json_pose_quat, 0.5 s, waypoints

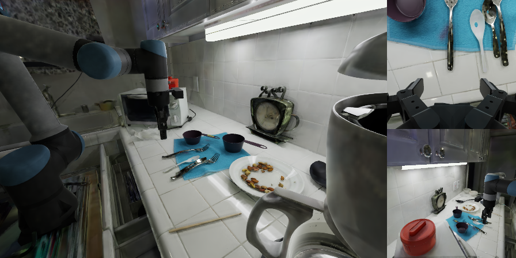R 399 -55 113, -4 1 -100, -26 -97 0, 85. Camera 215 -601 356, 47 80 -39, 85 -52 -5
{"arm": {"position": [0.399, -0.055, 0.113], "rotation": [0.001, -0.991, 0.130, 0.018], "gripper": 0.085}}

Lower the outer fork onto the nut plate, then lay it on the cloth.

{"arm": {"position": [0.399, -0.055, 0.126], "rotation": [0.000, -0.991, 0.130, 0.016]}}
